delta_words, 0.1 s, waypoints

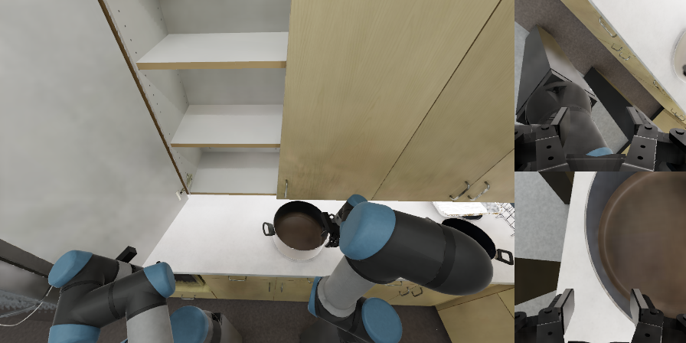R 309 965 440, -26 96 -9, -10 6 99, 50. L -317 731 181, 40 91 9, 68 -35 65, 50. Camera 1161, -2 73 68, 100 2 0

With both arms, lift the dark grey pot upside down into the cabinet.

R right 18 up 1 away 7 tipnear 3 cw 6 tipleft 6 close 1 L right 20 down 24 away 33 tipaway 1 cw 3 tipright 3 close 1
